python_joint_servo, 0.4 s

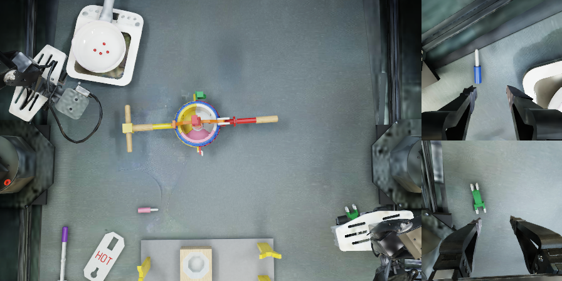R joints 35 -23 53 1 55 -65, -119 -298 73, -5 4 -100, -19 98 5, 46. L joints 50 -21 53 1 57 76, 162 346 64, 0 0 -100, 88 -47 0, 34. Camera 0 7 849, 7 0 -100, 0 -100 0
right.servo_j([0.613, -0.403, 0.923, 0.011, 0.965, -1.141])
right.gripper.move(0.046)
left.servo_j([0.873, -0.369, 0.924, 0.017, 0.990, 1.330])
left.gripper.move(0.034)

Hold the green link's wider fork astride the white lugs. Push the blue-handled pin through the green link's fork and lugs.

right.servo_j([0.689, -0.419, 0.984, -0.010, 0.981, -1.171])
left.servo_j([0.873, -0.368, 0.925, 0.016, 0.990, 1.332])
left.gripper.move(0.035)
